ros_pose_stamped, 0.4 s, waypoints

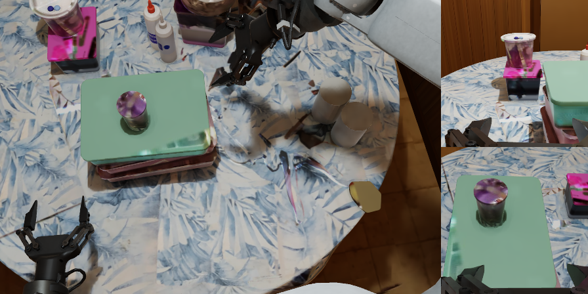R 553 -147 313, 20 60 -77, 97 -21 9, 89. L 407 200 198, 94 -17 -28, -18 -98 -1, 89. Camera 111 -37 1066, 34 -10 -93, -27 -96 0
right_pose: {position: {x: 0.5530, y: -0.1470, z: 0.3135}, orientation: {x: -0.722, y: -0.604, z: -0.287, w: 0.178}}
right_gripper: {position: 0.0894}
left_pose: {position: {x: 0.4074, y: 0.2000, z: 0.1978}, orientation: {x: 0.797, y: -0.074, z: 0.597, w: 0.051}}
left_gripper: {position: 0.0894}

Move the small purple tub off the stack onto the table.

right_pose: {position: {x: 0.5351, y: -0.0186, z: 0.2790}, orientation: {x: -0.683, y: -0.637, z: -0.260, w: 0.244}}
